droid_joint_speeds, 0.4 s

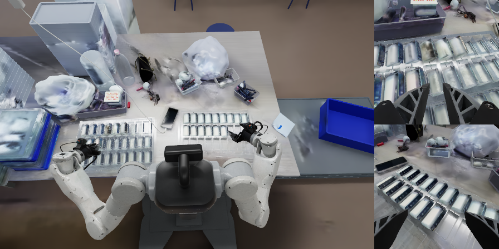R joints -114 -71 128 -126 -5 40 70, 342 -295 165, 67 44 -59, 55 -83 0, 80. L joints 122 -58 -149 -106 -1 44 -74, 279 499 152, 66 -20 -72, -21 -97 8, 19. Camera -164 -14 1232, 46 0 -89, -3 -100 -2

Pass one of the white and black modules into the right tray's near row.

[0.05, 0.08, -0.68, -0.34, -0.14, 0.23, -0.15, 0.00, -0.33, 0.70, 0.34, 0.88, -0.03, 0.26, 0.21, 0.76]
